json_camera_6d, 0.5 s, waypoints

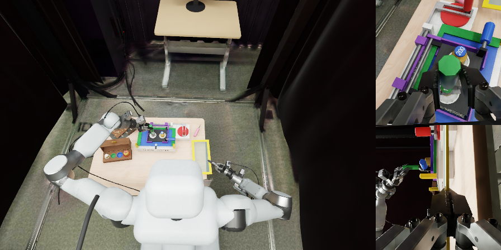R 145 250 1400, -84 -48 26, -3 52 86, 3. L -243 16 1348, 60 14 78, 40 80 -45, 20. Camera 1366, 2 -51 -86
{"right": {"position": [0.145, 0.250, 1.400], "rotation": [0.540, -0.712, 0.449, -0.031, 0.516, 0.856], "gripper": 0.003}, "left": {"position": [-0.243, 0.016, 1.348], "rotation": [0.688, -0.588, -0.425, 0.401, 0.797, -0.453], "gripper": 0.020}}

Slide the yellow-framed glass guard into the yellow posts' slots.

{"right": {"position": [0.107, 0.201, 1.348], "rotation": [0.355, -0.804, 0.476, -0.103, 0.473, 0.875], "gripper": 0.000}, "left": {"position": [-0.235, 0.036, 1.340], "rotation": [0.689, -0.592, -0.419, 0.403, 0.793, -0.457], "gripper": 0.007}}
